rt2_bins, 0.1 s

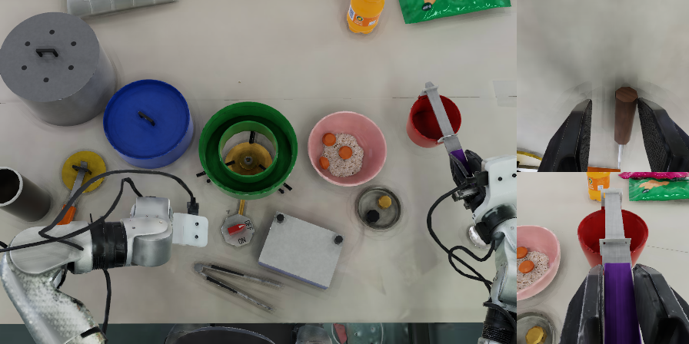R 384 -299 133, 87 33 -36, 35 -94 1, 20. L 230 181 16, -2 23 -97, -99 -10 -1, 30. Camera 93 -16 923, 29 3 -96, 10 -99 0

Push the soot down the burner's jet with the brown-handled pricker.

0 128 128 128 128 128 128 255 129 127 138 128 127 128 159
